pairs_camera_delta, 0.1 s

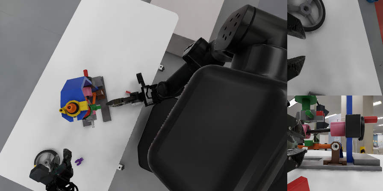R -179 48 904, -97 22 -4, 0 18 98, 25. L -397 279 854, -39 -37 84, 76 -65 7, 39. Camera 958, 0 -18 -98

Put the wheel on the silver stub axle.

R: position x=+0 y=+0 z=+0 grip=+1 | L: position x=-17 y=+12 z=+5 rotation rx=-3.4 ry=+1.7 rz=-2.9 grip=-5
